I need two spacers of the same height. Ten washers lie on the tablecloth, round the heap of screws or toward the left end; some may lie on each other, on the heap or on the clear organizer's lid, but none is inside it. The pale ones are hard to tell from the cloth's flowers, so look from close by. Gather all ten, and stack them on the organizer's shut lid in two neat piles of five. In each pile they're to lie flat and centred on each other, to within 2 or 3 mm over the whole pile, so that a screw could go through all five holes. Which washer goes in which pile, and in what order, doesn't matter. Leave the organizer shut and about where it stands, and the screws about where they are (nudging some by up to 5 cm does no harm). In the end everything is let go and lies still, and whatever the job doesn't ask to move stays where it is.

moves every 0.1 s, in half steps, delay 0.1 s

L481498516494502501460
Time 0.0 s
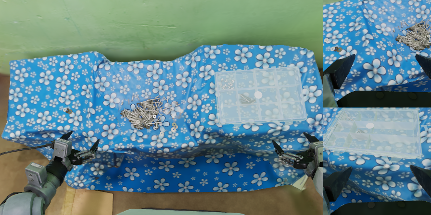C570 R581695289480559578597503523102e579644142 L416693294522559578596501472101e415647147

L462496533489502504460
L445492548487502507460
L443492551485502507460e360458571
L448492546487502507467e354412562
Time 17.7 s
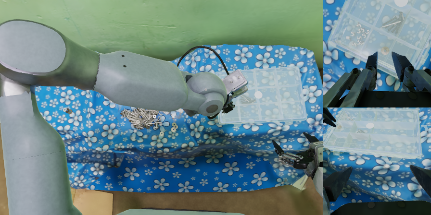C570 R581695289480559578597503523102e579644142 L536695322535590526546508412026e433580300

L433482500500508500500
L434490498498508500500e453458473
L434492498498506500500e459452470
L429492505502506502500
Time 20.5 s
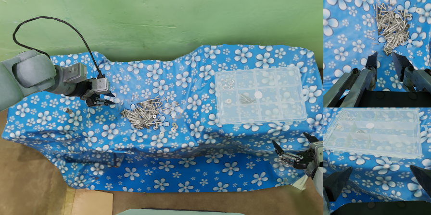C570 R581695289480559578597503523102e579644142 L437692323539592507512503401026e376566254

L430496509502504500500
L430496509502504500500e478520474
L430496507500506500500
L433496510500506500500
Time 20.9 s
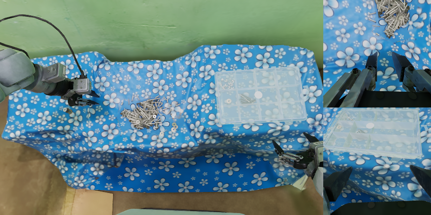C570 R581695289480559578597503523102e579644142 L423692323539592505507502400026e372568250

L430498509500506502500
L428500507500506502500
L430500507500504500500e485522487
L430508507500504500500e484528493
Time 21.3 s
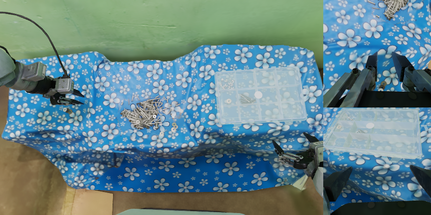C570 R581695289480559578597503523102e579644142 L409692324538592502502502400026e370570248

L432514508500506500500
L434516508500506500500
L436526507500506500500
L438536505500506502500
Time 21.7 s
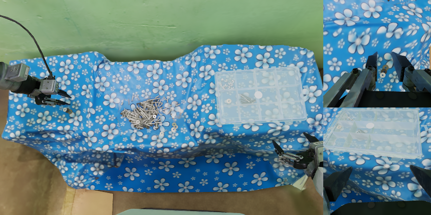C570 R581695289480559578597503523102e579644142 L395695324539592500497501400026e369575249

L442538504498506502500
L450542504498506500500
L458542505e501534524
L466538503500504502500e497532517
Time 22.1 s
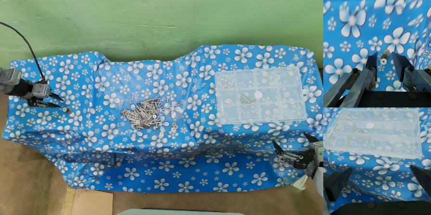C570 R581695289480559578597503523102e579644142 L384703325538592497492500400026e370580255

L474530503
L487516505
L489512504500502500500
L491512506
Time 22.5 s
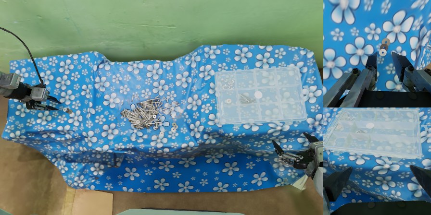C570 R581695289480559578597503523102e579644142 L379709324537593496490500400026e369585257

L491514504e497522503
L493512504500502498500e494522499
L495508505
L495508505
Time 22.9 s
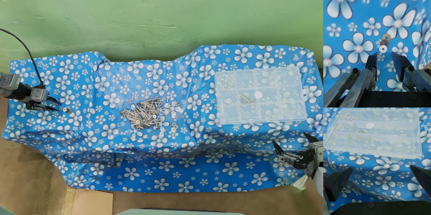C570 R581695289480559578597503523102e579644142 L377712325538593495489500401026e369588258

L495506503
L497506505502502500500
L497504505
Le495512495
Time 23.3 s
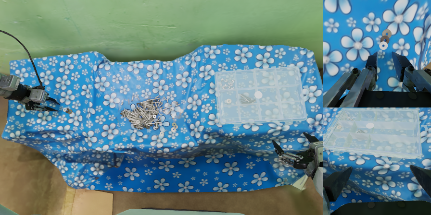C570 R581695289480559578597503523102e579644142 L376713325538593496489500401026e370589259

L501500504e494510493
L505498505
L503498503
hold
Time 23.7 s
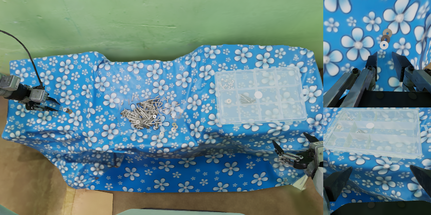C570 R581695289480559578597503523102e579644142 L375713325538593496488500401026e369590259

hold
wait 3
L504504499502500498500
L508506498503500495500
L510508498503500495500
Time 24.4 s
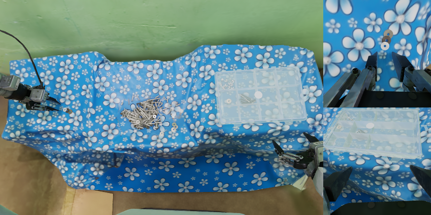C570 R581695289480559578597503523102e579644142 L376714325539592497488501401026e369591258

L510508500505500495500
L510508500505502493500e489518486
L510508498505500493500e488520484
L511508504505500495500
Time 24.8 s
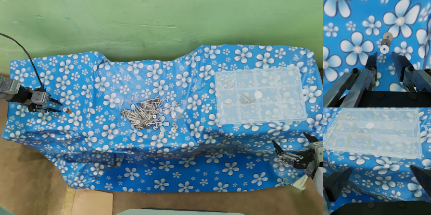C570 R581695289480559578597503523102e579644142 L378715325542591499488504401026e367593256

L511506502503500495500
L506506501
L502504502
L500504502e494514491
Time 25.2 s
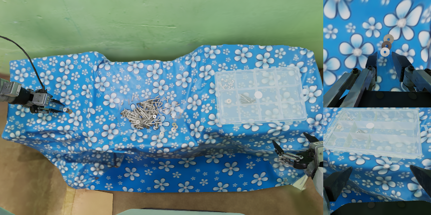C570 R581695289480559578597503523102e579644142 L379717325544590501488506401026e367595256

L501504504e494516491
L501506504
L499506504
L500500500
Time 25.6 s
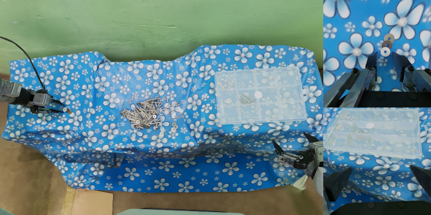C570 R581695289480559578597503523102e579644142 L379718325545589501488507401026e366597255

L500500500
hold
hold
L498504500
L498506500
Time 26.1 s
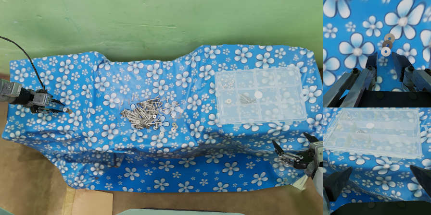C570 R581695289480559578597503523102e579644142 L379718325545589501488507401026e366597255

L498506500500500500486
L498506500500500500486
L497506497498500500491
L497506495
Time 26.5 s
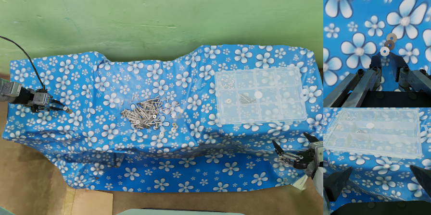C570 R581695289480559578597503523102e579644142 L379718326545589502488508401016e366597255

L497506495
L497506495
L499506494498500502506
L499506494
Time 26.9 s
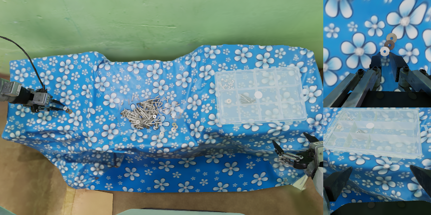C570 R581695289480559578597503523102e579644142 L379718326545589501488507401016e366597256

L497504495
L497504495
L497506495
L497506495
L499506494
L499506494
L496492493
L494478493
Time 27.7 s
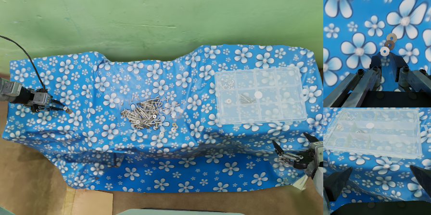C570 R581695289480559578597503523102e579644142 L379718326545590501488507401016e366597255

L516456499500496498500
L537444502502494500500
L558428502504494499500e476490434
L572416501502492498500
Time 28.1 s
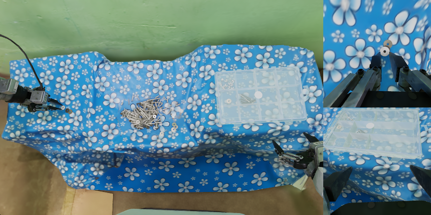C570 R581695289480559578597503523102e579644142 L381710324543590502492506400016e363594248

L589418506503492495500
L597426504503492497500
L592450499504494499500
L586466500503496497500
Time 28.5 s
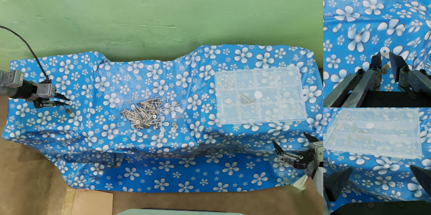C570 R581695289480559578597503523102e579644142 L397696324543590506501506400016e360594236

L575476496502496498500
L573484497502496500500
L577490498502494500500
L578494494500496500500
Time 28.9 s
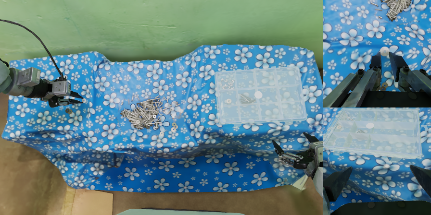C570 R581695289480559578597503523102e579644142 L411692324543590509506507400016e359595234

L578494494500496500500
L578496494500496498500
L576498492500496498500
L574500493500494500500
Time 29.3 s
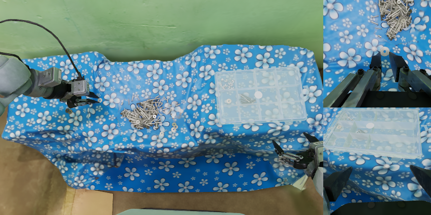C570 R581695289480559578597503523102e579644142 L426691323543590511511507401016e360593237

L576500492500494500500
L576500490500496500500
L574498493500496500500
L576498492500496500500
